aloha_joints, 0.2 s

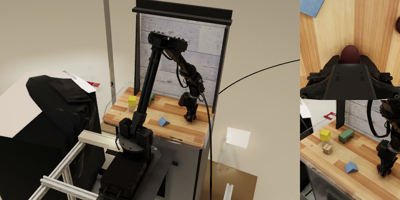R joints -17 24 25 3 42 -110, 295 -98 17, 0 2 -100, 100 -1 0, 36. Camera -589 -269 723, 76 29 -58, 36 -93 0
[-0.295, 0.420, 0.439, 0.059, 0.725, -1.919, 0.64]

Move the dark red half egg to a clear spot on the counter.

[-0.295, 0.420, 0.439, 0.059, 0.725, -1.919, 0.86]
